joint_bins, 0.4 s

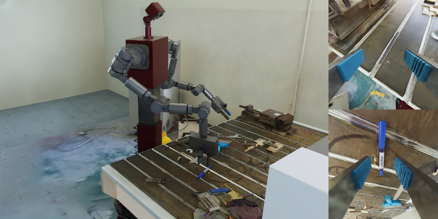R joints 146 -95 89 37 6 -90 -74, 449 -353 65, 2 14 -99, -98 19 0, 42. L joints -77 -88 105 -100 19 44 -23, 458 383 67, 73 2 -69, 1 -100 -2, 74. Torso joints 251. Base. Camera 744 -1720 873, -33 88 -34, 93 36 0

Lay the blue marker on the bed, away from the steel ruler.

131 125 129 96 126 157 138 140 128 128 128 128 128 128 128 255 128 128 128 128
